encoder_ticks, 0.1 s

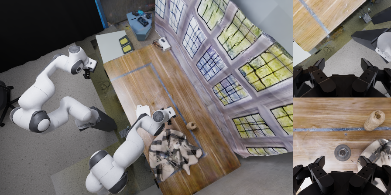R joints -10 10 25 -126 -19 153 -16, 606 -99 222, 34 0 -94, 1 -100 0, 85. L joints 30 -43 18 -154 13 110 34, 206 494 305, -3 -3 -100, -66 -75 4, 85. Camera 362 -204 1478, 13 25 -96, 89 -46 0
1936,2158,2328,614,1832,3790,1865,85,2386,1559,2249,295,2192,3298,2436,85

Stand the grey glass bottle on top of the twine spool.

1945,2186,2315,621,1800,3804,1894,45,2386,1559,2249,295,2192,3298,2436,85
